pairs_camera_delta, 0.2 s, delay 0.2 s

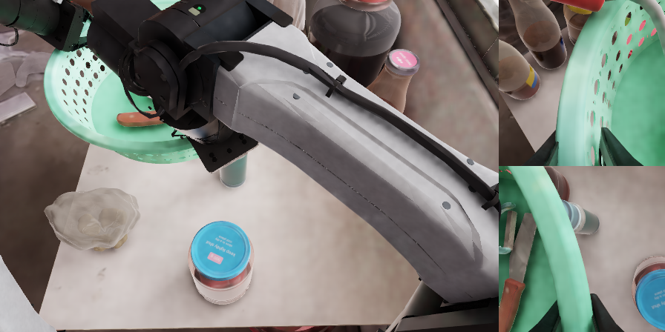R -36 -47 461, 7 5 100, 51 85 -8, 16. L -261 -228 567, 36 -12 92, 80 55 -24, 25. Camera 718, 4 -55 -83

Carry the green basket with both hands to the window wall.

R: position x=+56 y=+19 z=-14 rotation rx=-0.2 ry=-1.3 rz=-1.9 grip=-16 | L: position x=+51 y=+21 z=-8 rotation rx=-0.9 ry=-1.9 rz=-1.7 grip=-25
